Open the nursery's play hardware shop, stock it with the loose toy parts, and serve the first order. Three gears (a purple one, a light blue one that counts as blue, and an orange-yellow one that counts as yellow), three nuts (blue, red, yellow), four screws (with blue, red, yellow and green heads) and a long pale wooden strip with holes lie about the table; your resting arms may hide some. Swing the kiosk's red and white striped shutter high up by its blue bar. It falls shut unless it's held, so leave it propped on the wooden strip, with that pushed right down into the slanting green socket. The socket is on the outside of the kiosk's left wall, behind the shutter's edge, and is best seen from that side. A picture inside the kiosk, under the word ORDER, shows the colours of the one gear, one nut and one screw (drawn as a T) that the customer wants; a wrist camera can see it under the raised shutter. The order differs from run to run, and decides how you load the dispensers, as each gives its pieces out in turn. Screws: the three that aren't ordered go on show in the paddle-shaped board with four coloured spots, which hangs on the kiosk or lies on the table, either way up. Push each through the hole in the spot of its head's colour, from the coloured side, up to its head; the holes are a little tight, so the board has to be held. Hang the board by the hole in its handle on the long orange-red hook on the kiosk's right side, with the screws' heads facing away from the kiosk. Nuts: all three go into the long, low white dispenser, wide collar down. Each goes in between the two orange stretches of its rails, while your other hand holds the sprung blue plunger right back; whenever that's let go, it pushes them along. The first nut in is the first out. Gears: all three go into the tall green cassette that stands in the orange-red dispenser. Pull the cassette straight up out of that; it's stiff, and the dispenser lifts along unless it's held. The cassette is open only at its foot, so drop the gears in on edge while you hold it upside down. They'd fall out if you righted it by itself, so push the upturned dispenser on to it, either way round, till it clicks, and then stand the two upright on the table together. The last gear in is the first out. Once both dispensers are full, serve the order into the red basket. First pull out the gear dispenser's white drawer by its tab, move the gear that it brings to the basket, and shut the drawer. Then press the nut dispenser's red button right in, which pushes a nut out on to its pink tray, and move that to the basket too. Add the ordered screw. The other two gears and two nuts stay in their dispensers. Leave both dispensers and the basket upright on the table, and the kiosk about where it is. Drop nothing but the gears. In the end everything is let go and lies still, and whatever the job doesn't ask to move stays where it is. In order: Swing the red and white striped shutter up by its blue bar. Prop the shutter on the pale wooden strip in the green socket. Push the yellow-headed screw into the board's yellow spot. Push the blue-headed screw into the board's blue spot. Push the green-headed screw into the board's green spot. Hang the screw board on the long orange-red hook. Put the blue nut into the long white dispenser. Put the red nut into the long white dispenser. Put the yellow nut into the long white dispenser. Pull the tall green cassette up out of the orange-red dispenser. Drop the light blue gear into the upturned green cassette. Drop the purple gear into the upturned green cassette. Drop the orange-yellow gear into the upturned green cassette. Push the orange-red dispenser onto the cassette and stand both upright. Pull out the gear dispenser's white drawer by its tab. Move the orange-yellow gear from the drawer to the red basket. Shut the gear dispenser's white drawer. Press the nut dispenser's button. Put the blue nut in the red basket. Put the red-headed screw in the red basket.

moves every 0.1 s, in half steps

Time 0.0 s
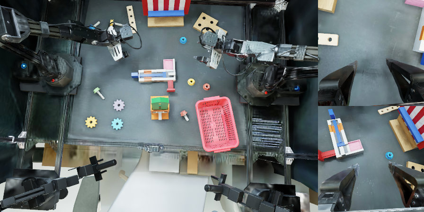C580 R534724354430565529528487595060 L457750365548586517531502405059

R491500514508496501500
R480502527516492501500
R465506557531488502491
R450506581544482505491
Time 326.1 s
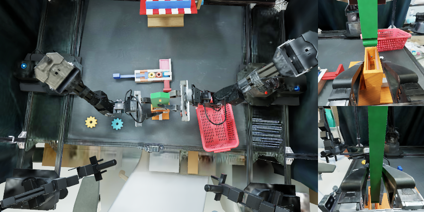C580 R493706293400499497497499600017 L498738292600503502502501400038

R499482498 L509462496499500491513
R498476497 L510462497497500490500
R499478498 L509462496497502490500
R499480498 L509460496497500490500
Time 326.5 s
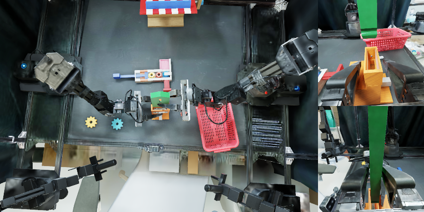C580 R493703293400498497497499600017 L498738292600504502502501400045

R498488497 L509462499496500491500
R498490497 L509462496497500490500
R498494497 L500462497497500490500
R498494497 L490460497496500491500
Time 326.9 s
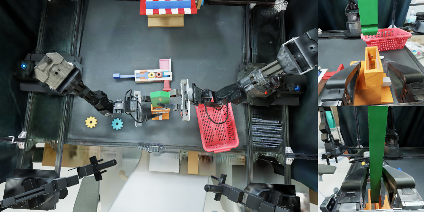C580 R493702293400498497497499600017 L498738292600504503502502400045

R498496497 L469462495496500491500
R498494497 L453458490495502489500
R498494497 L442458488496502488500
R498494497 L440458492496502488500
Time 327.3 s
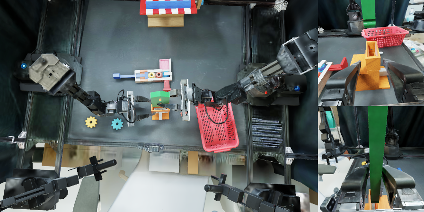C580 R493702293400499497497499600017 L488738292600504502502502400045

R498490497507498503490 L454460494496502491500
R495486496515496507490 L468462493496500491500
R493474497532494514490 L479472488492502499500
R490466497548492519490 L480484480489508505500
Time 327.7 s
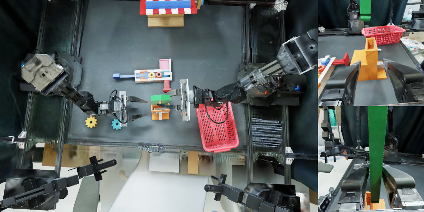C580 R492700293400494494495485599017 L482738291600506502501501400045

R490462493559490524490 L473500453484520522500
R490460493566488526490 L467512430482528533500
R492464489567488528490 L460508398482542540506
R495466486568490529490 L458504377485552543506
